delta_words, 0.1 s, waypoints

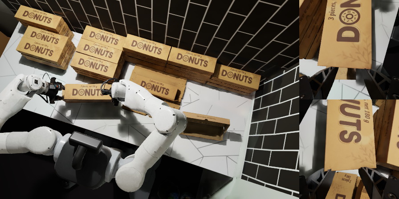R -210 1244 319, -35 92 16, 1 -17 99, 45. L -504 1239 319, 35 94 2, 4 1 -100, 45. Camera 1412, 0 97 22, 100 0 0

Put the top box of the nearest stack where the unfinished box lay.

R right 29 up 7 near 30 ccw 4 tipleft 1 close 1 L right 51 up 3 near 22 tipnear 1 tipright 1 close 1
